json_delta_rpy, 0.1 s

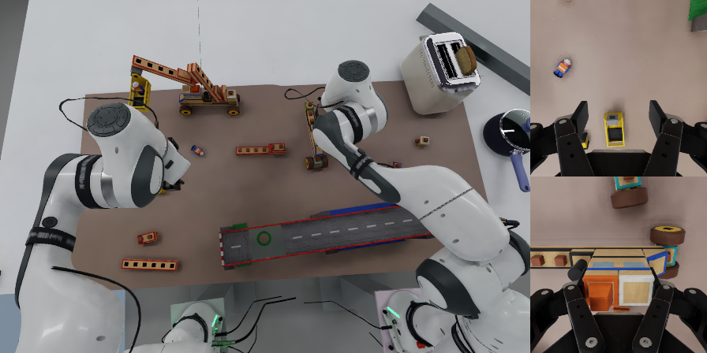R 661 -79 114, -2 1 -100, -100 -8 2, 64. L 517 379 226, 0 0 -100, -100 -7 0, 68. Camera 324 140 934, 23 -2 -97, -5 -100 1

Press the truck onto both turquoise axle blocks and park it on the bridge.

{"right": {"position": {"x": -2.0, "y": -0.1, "z": 0.0}, "grip": 0.27}, "left": {"grip": 0.78}}
